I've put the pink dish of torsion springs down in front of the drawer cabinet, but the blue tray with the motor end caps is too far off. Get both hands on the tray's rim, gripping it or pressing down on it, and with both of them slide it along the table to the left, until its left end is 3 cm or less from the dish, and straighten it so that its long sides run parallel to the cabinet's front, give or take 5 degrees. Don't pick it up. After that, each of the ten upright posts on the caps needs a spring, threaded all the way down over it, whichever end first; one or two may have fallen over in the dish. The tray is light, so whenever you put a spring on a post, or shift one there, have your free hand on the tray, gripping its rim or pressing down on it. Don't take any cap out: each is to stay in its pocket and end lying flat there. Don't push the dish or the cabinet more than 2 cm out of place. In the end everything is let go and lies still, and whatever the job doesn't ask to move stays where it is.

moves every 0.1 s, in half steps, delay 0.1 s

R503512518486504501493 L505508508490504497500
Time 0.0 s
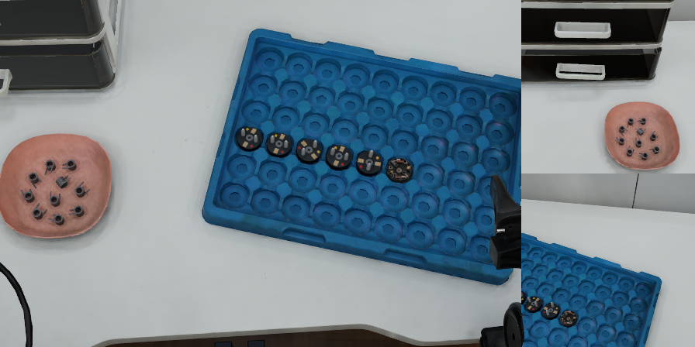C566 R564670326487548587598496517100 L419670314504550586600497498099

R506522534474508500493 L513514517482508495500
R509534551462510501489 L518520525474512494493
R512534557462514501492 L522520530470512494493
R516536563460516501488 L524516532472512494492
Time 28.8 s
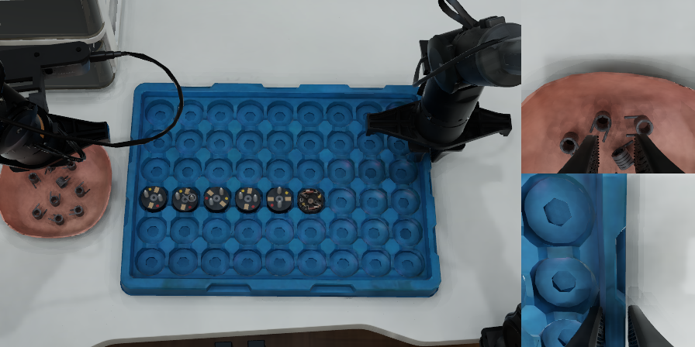C566 R550738362499600500600501499012 L436732358496598520599501515018

L492510503
L494512502
L498508502
hold
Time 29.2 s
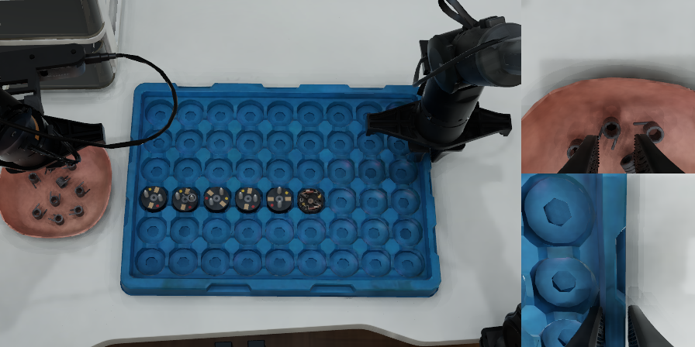C566 R550738362499600500600501499012 L434733358496598521599500514018

hold
hold
hold
L500502502502510500500
L498506500502520500500
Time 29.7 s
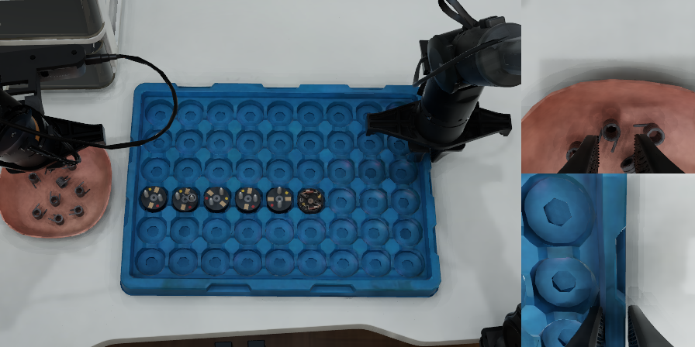C566 R550738362499600500600501499012 L434734358497598521599500514018

L498508500500530500500
L500510500500532502500
L502514500500530500500
L500516502500526500500
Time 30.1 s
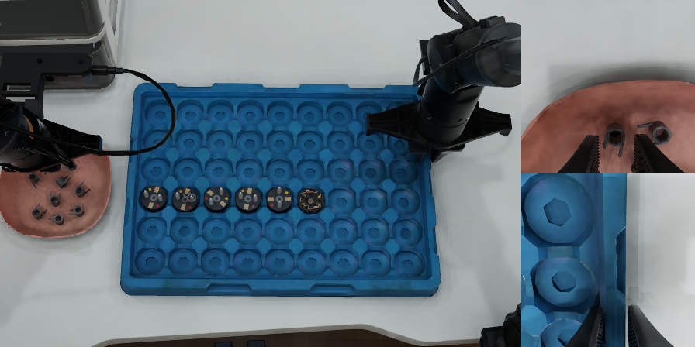C566 R550738362499600500600501499012 L434735359499598522600501497018

L500512502500518500500
L502512502500510500500
L502514502
L502510502
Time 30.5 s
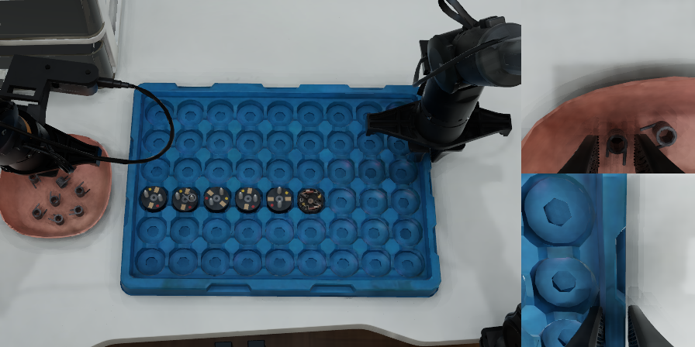C566 R550738362499600500600501499012 L433737359501598522599502487018

L500510502
L500510502
L500508502
L500504502
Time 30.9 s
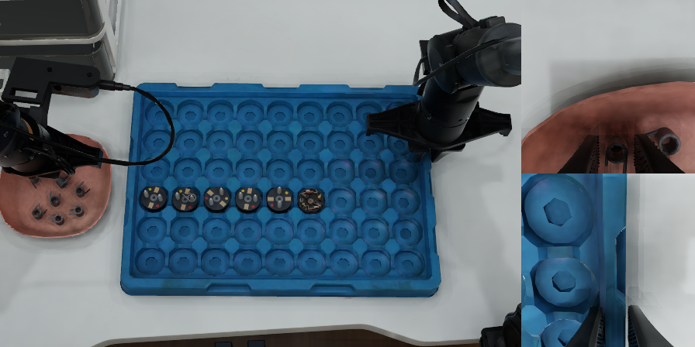C566 R550738362499600500600501499012 L434739359502598521599501486018

L500502500
hold
hold
L502500500500498498490
L500500500500498498490
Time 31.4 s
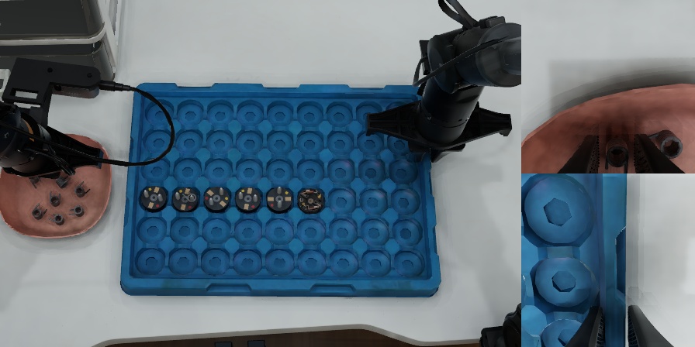C566 R550738362499600500600501499012 L434739359502598522599501486018

L500500500500500500495
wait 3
L510482497502502500500
L518464495504502498500
L528440494508504499500
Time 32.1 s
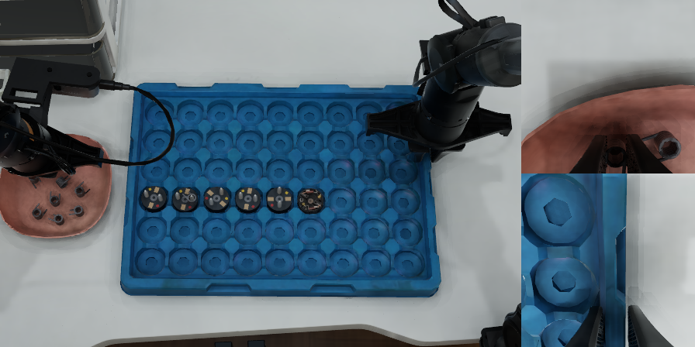C566 R550738362499600500600501499012 L434739359502597522599501486010

L535424492512504497500
L551436487508510497500
L565456482502514498500
L578476479496520500500
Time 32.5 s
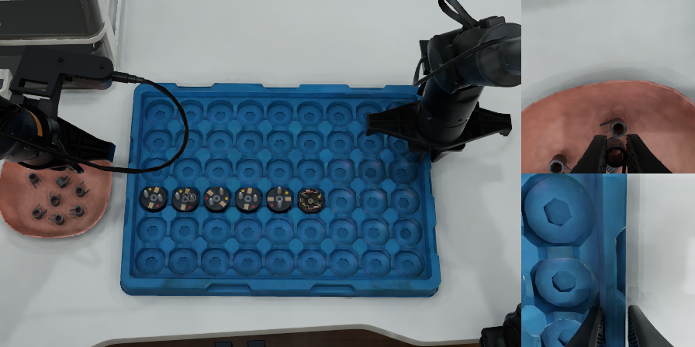C566 R550738362499600500600501499012 L441729358505596527598500481010

L583482484496520500500
L587484488496520500500
L587490486496520502500
L588494480496520502500
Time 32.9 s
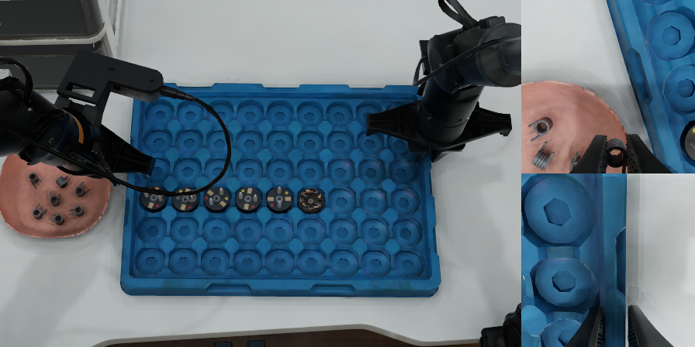C566 R550738362499600500600501499012 L454727355508597525595500468010

L588494478496520502500
L586492478496520502500
L582492478496518502500
L557492484498512500500
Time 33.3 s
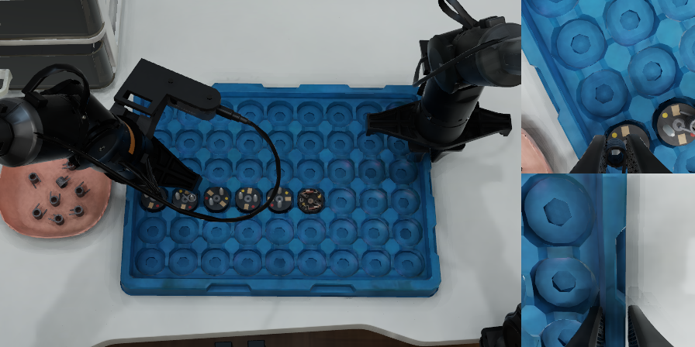C566 R550738362499600500600501499012 L468727352509597522590501456010

L551494485498508500500
L547494487498508500500
L547494487498508500500
L541492489498506500500
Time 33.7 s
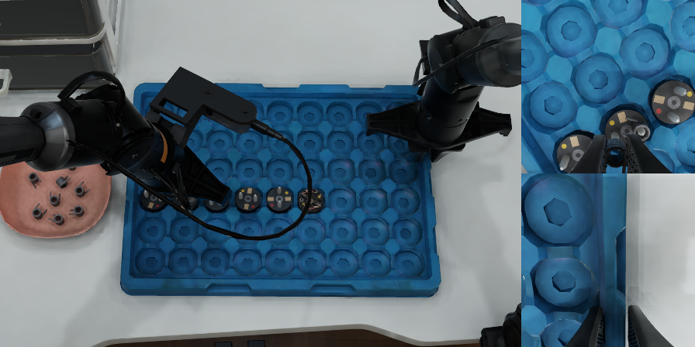C566 R550738362499600500600501499012 L475727349510597520587501450010

L527492492
L522496494
L520500495498500500500
L522504496500502500500
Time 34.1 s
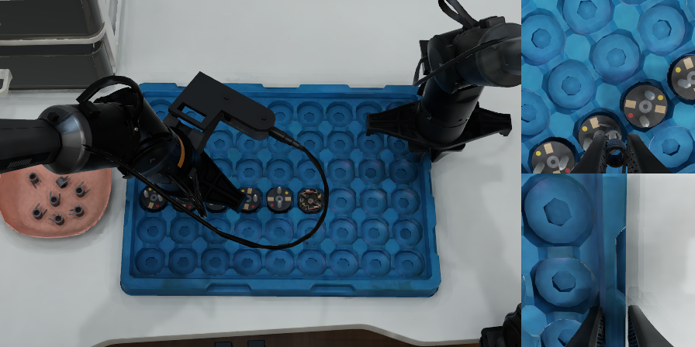C566 R550738362499600500600501499012 L480727348511597519585501447010

L522504496
L522502498500502500500
L524500500
L520496501
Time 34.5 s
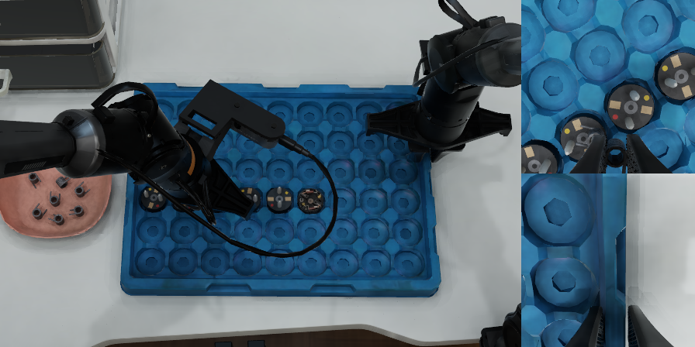C566 R550738362499600500600501499012 L482729346510598518585501447010

L514496501
L510494505
L510492505
L510492505
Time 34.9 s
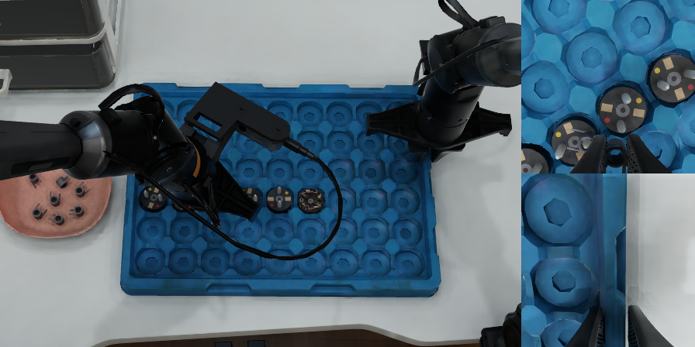C566 R550738362499600500600501499012 L483729346510598518585501447010

L510492505
L506494504
L502498502
hold
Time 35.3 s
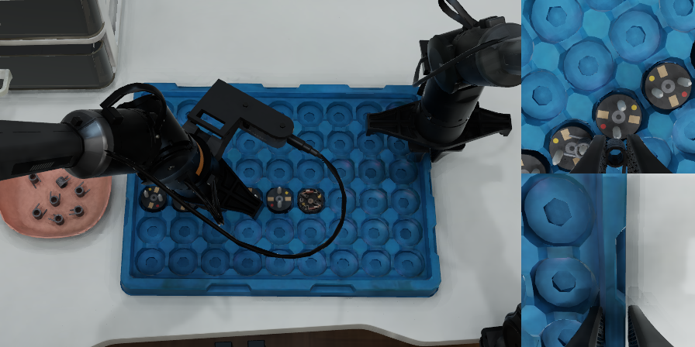C566 R550738362499600500600501499012 L484729347511598519584500447010

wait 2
L500506498
L500512496
L500516496
L502518498
L502518498
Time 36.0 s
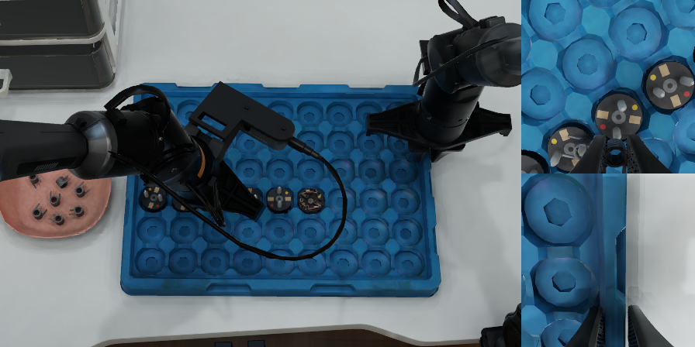C566 R550738362499600500600501499012 L484730346510598518585501447010

L502516498
L500512496
L498508496
L498506496
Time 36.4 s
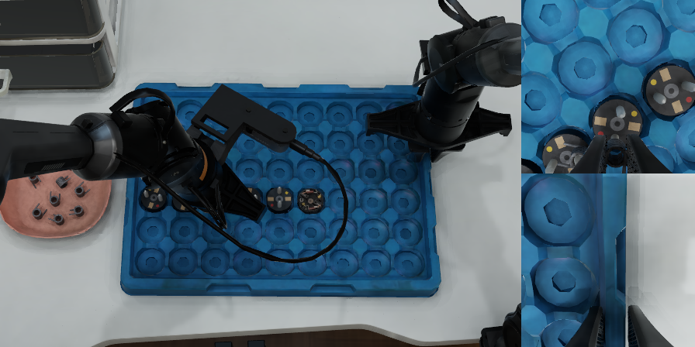C566 R550738362499600500600501499012 L485732347511598519585501447010

L498506496
L498506496
L498504498
hold
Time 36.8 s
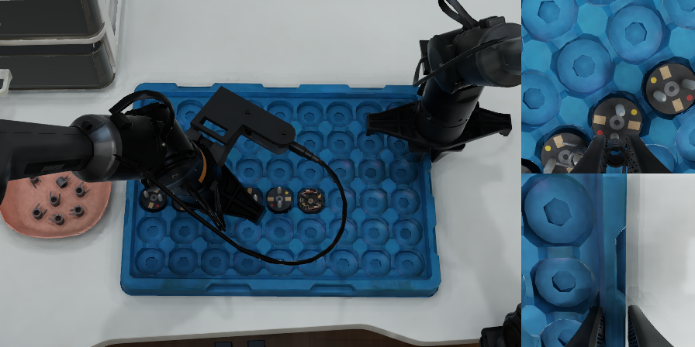C566 R550738362499600500600501499012 L485732346511598519585501447010

hold
hold
L500502500
L500506500
L500508500
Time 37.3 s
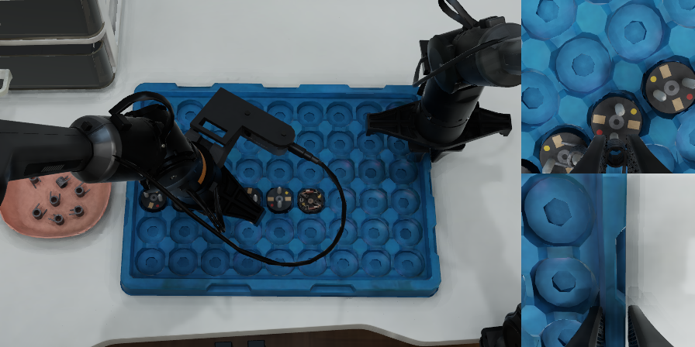C566 R550738362499600500600501499012 L485732346511598519584501446010

L498508500
L498508500
L500508502
L500504502
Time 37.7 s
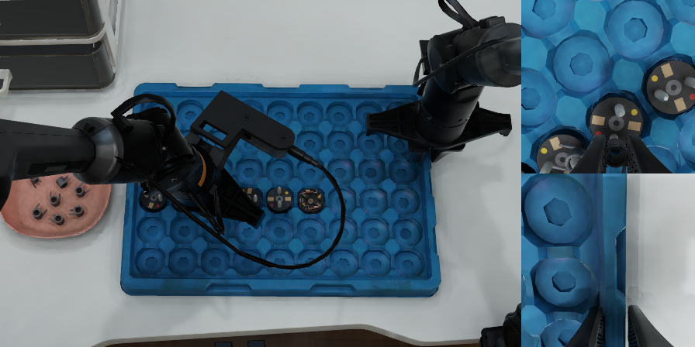C566 R550738362499600500600501499012 L485734346511598519584501446010

hold
hold
hold
L500504502
L500508502
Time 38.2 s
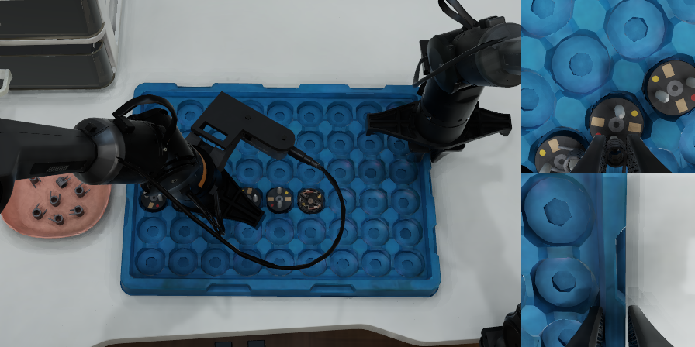C566 R550738362499600500600501499012 L485734346511598519584501446010

L500510502
L498512502
L498508500500500500507
L498506500500500500507
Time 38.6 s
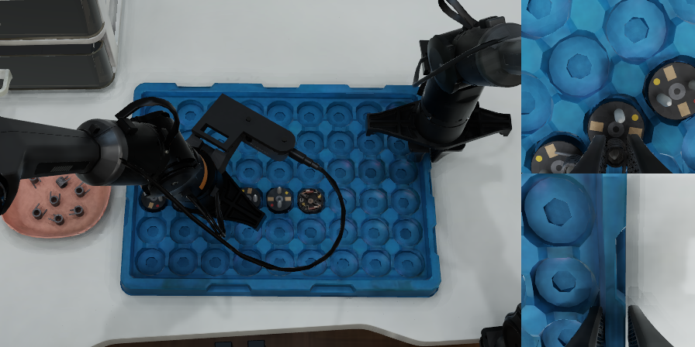C566 R550738362499600500600501499012 L485736346511598519584501446011

L498502502500500500505
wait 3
L498484502
L496468500
L470458498496498502500
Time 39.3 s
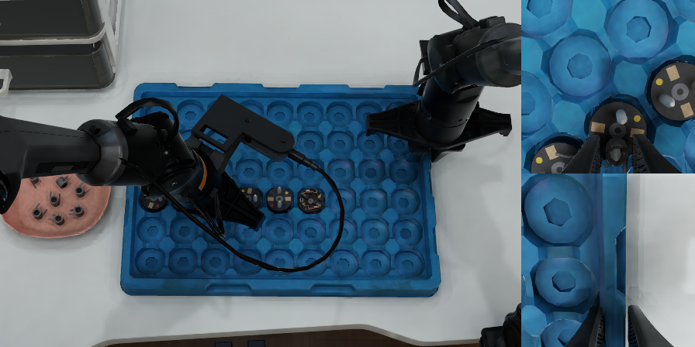C566 R550738362499600500600501499012 L484736346511598519584501446016

L444452498494494504500
L422466495492492505500
L410482492489492507500
L408492490487492507500
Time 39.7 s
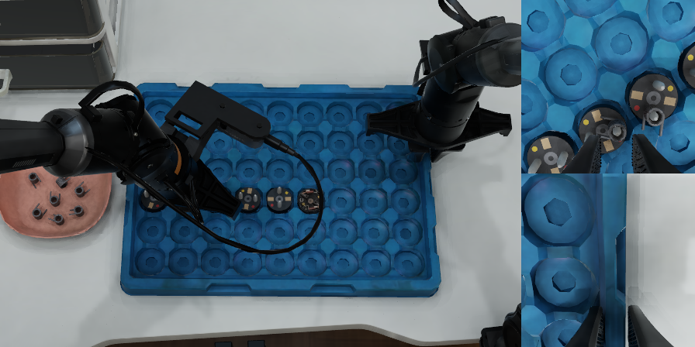C566 R550738362499600500600501499012 L476730346509598517586501449016

L408494490487492507500
L410494490487492507500
L410494490490492505500
L411494488490494505500
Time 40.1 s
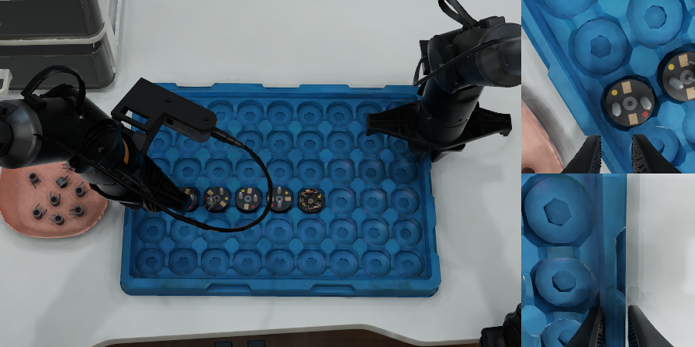C566 R550738362499600500600501499012 L461730346505599511588501453016

L411496488490494505500
L413496488488494505500
L419494488490494505500
L443494490492496503500
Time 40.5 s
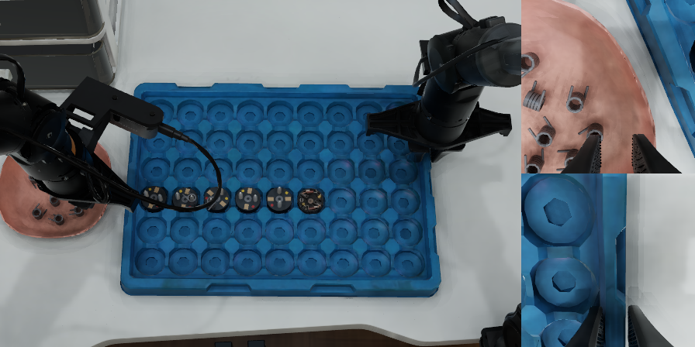C566 R550738362499600500600501499012 L446730345501600506590501457016

L453496491492496501500
L459500491494496502500
L461500489494498502500
L467500490494498502500
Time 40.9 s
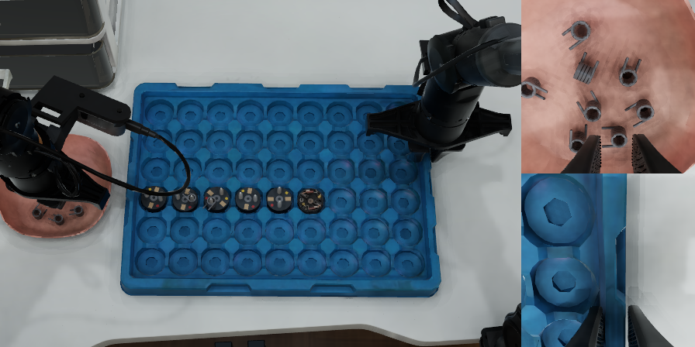C566 R550738362499600500600501499012 L438731345500600503592501460016

L478498493
L486502493
L489506491
L489510491
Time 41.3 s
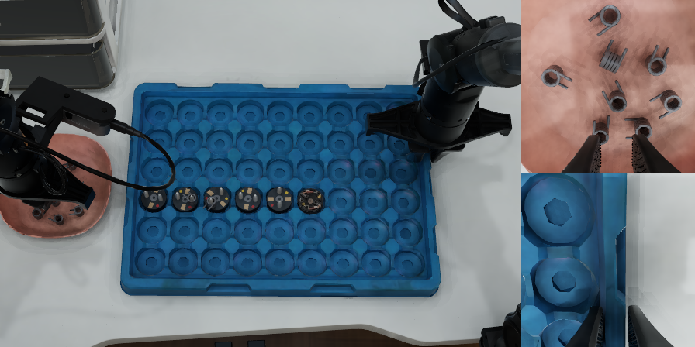C566 R550738362499600500600501499012 L435731345499600502592501461016

L490512493
L492514497
L492514497
L494510498
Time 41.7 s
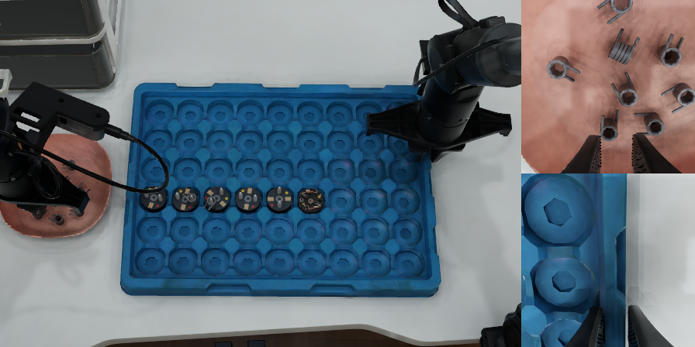C566 R550738362499600500600501499012 L433733344499600501592501461016

L498506496
L500504496
L500502496
L500502496
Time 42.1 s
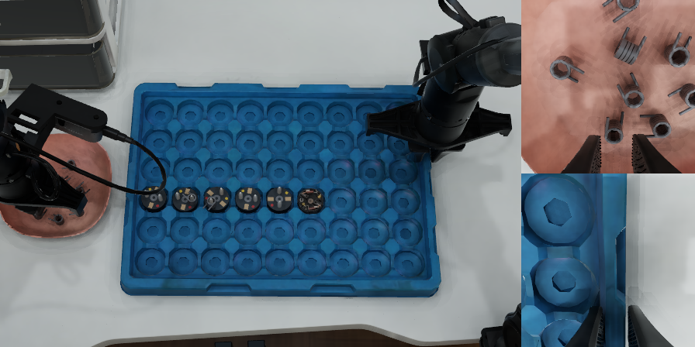C566 R550738362499600500600501499012 L432734344499600501592501461016

hold
hold
hold
hold
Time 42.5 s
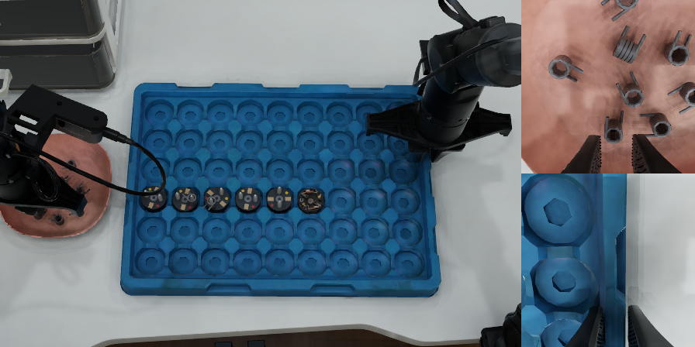C566 R550738362499600500600501499012 L432734343499600501592501460016

hold
L500506500
L498512500
L498518500
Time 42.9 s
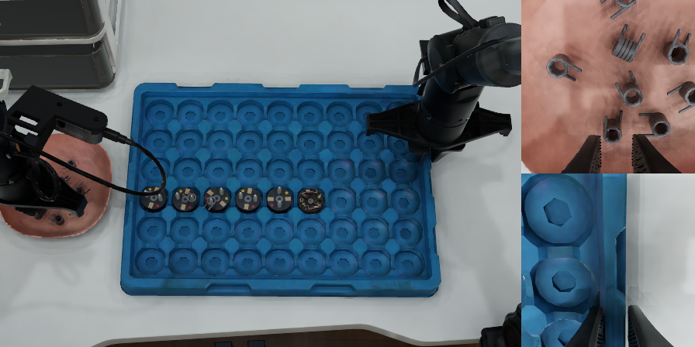C566 R550738362499600500600501499012 L432735343499600500592501460016

L500518502
L500514504
L500512504
L500514504
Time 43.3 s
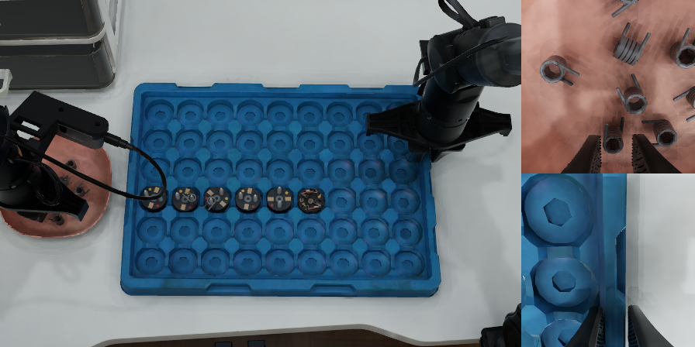C566 R550738362499600500600501499012 L432737343500600500592500461016

L500514502
L500514502
L500510502
L500506504
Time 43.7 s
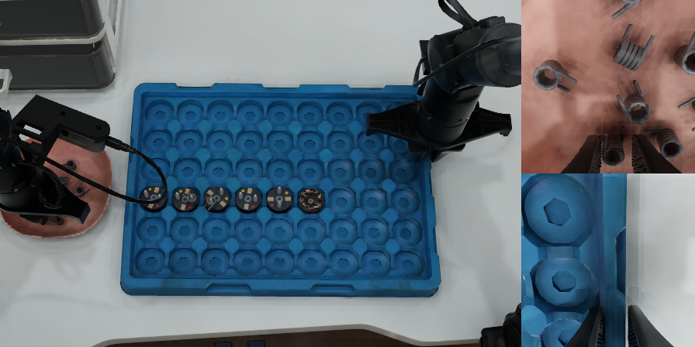C566 R550738362499600500600501499012 L432740343500600500592500461016

hold
hold
hold
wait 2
L498498502500502500492
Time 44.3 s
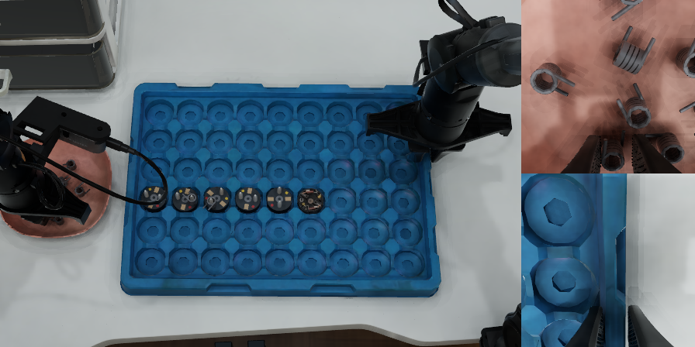C566 R550738362499600500600501499012 L432740343500600500592500461016

L500498502500502500492
hold
hold
hold
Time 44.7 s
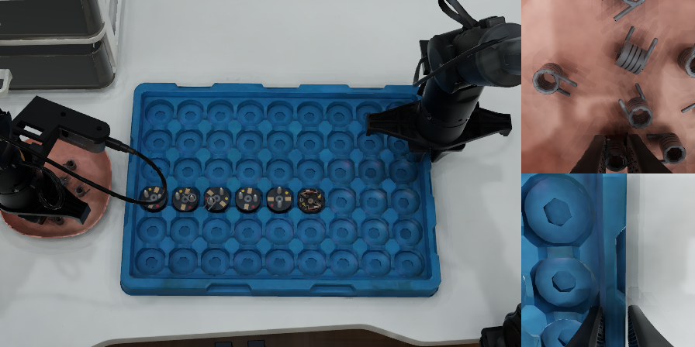C566 R550738362499600500600501499012 L432740343500600500592500461010

hold
L500484500
L500468500
L514448503
L528436506
L550436507502502500500
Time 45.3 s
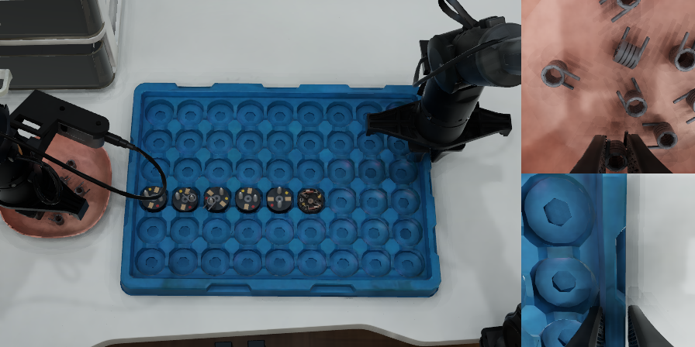C566 R550738362499600500600501499012 L433736344499600500591501459010

L562442508500502500500
L576460509500502498500
L581474512500504498500
L585486512
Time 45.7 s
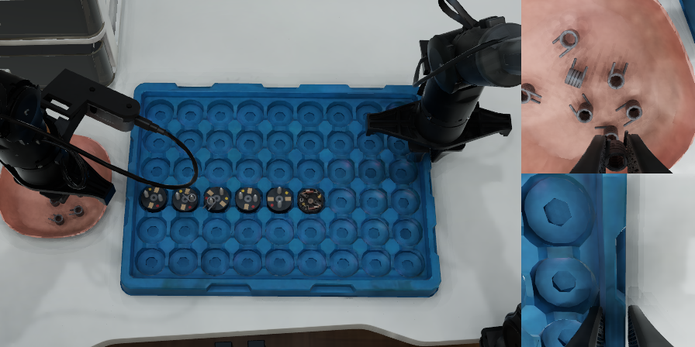C566 R550738362499600500600501499012 L443728346499600501589501455010

L588494510498502500500
L586498508498502500500
L586498508498504500500
L586498508
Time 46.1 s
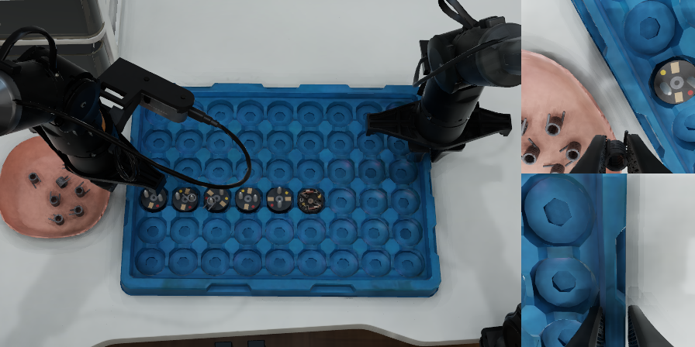C566 R550738362499600500600501499012 L455727348500600502588501452010

L586496510498504500500
L586496510498504500500
L582496508
L558498502498500500500
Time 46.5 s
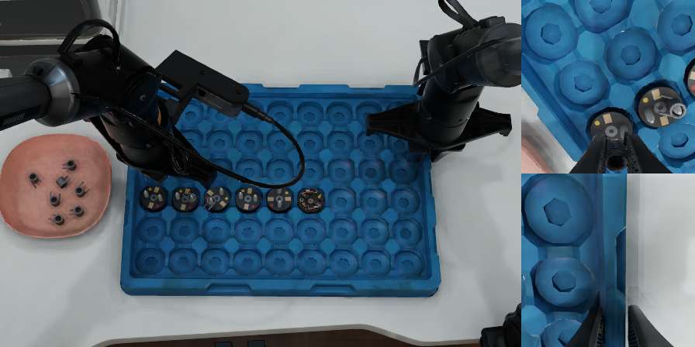C566 R550738362499600500600501499012 L469727351500600502586501448010

L548498501498500500500
L544498501
L544496501498500500500
L540496501
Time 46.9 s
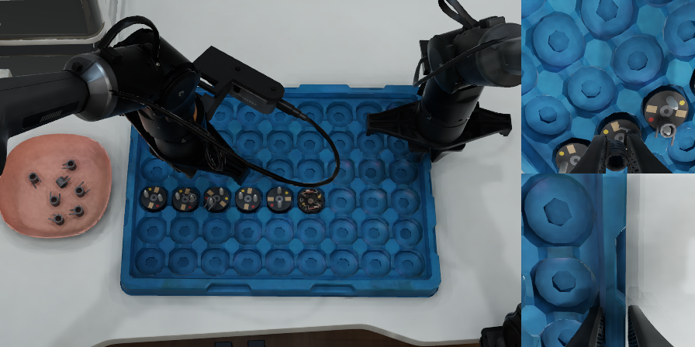C566 R550738362499600500600501499012 L479727353500600502584501446010

L526498498
L520502493
L517504487498498500500
L519504485
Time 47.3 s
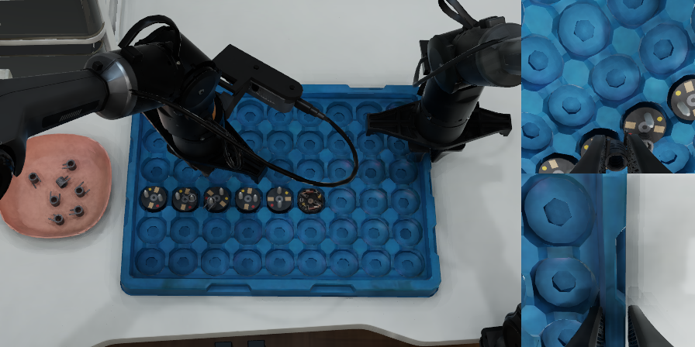C566 R550738362499600500600501499012 L483727353500600502584501446010

L519504485
L519504487
L519504487
L515502491
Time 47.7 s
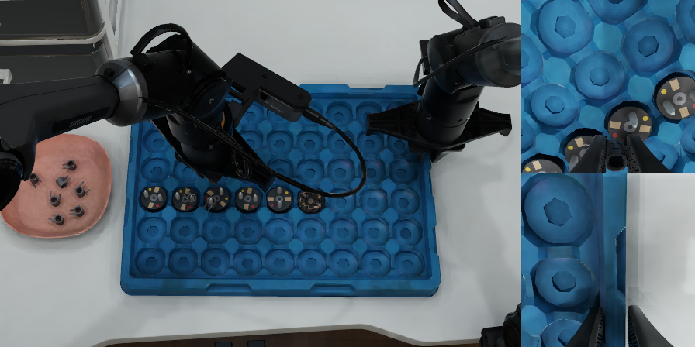C566 R550738362499600500600501499012 L485728351499600502584502445010

L510500495
L508498497
L506496498
L506496498
L506498498
L504498496
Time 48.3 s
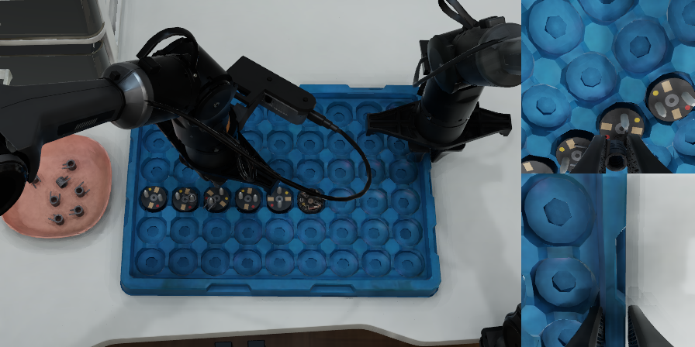C566 R550738362499600500600501499012 L486728351499600502584501446010

L502498496
hold
hold
hold
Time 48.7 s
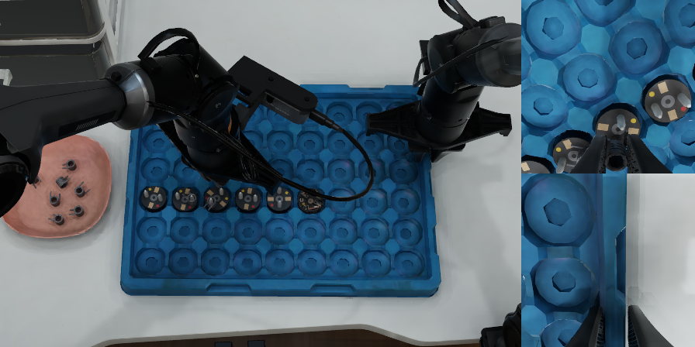C566 R550738362499600500600501499012 L487728350500600502584501446010

L504506498
L504512498
L506516496
L506516498500502500500
L506516500
L506518502
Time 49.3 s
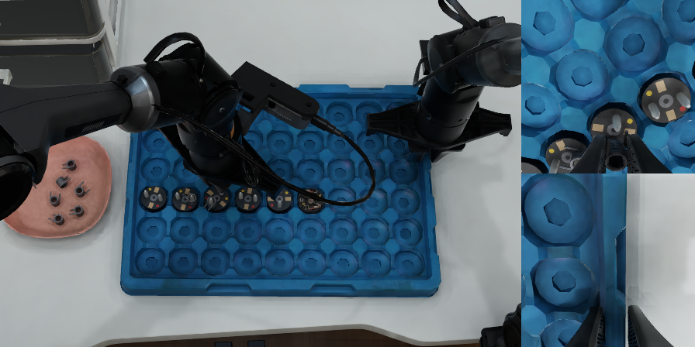C566 R550738362499600500600501499012 L487730349498600500584502446010

L506518504
L504514502
L502508502
L502506500
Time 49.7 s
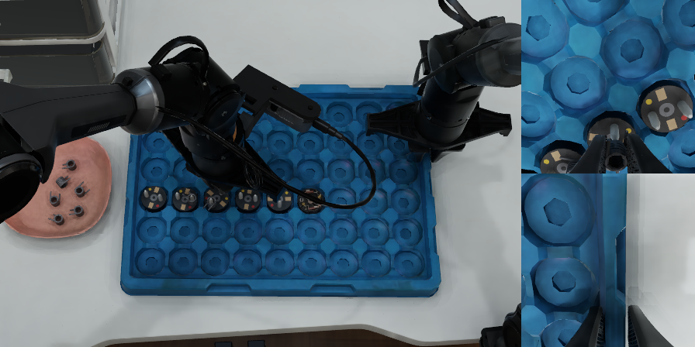C566 R550738362499600500600501499012 L488732350499600501584501446010

L500504500
L500504500
L500506500
L500504500
L498504500
